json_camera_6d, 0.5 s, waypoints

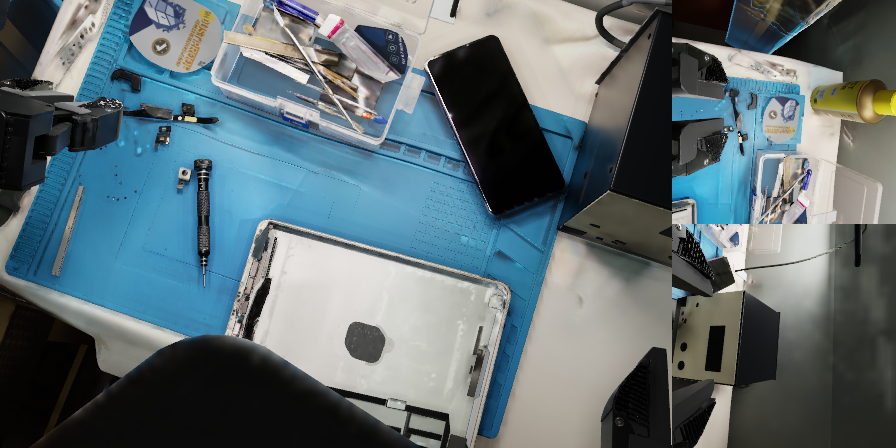R 265 84 622, 16 -88 44, 99 16 -5, 82. L -212 -97 750, 19 -27 94, 96 27 -12, 20. Camera 838, 0 -18 -98
{"right": {"position": [0.265, 0.084, 0.622], "rotation": [0.027, -0.443, -0.896, 0.986, 0.157, -0.048], "gripper": 0.082}, "left": {"position": [-0.212, -0.097, 0.750], "rotation": [0.222, -0.925, -0.308, 0.956, 0.269, -0.118], "gripper": 0.020}}

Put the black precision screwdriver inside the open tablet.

{"right": {"position": [0.265, 0.084, 0.622], "rotation": [0.027, -0.443, -0.896, 0.986, 0.157, -0.048], "gripper": 0.082}, "left": {"position": [-0.137, -0.049, 0.794], "rotation": [0.038, -0.997, 0.065, 0.999, 0.035, -0.039], "gripper": 0.020}}
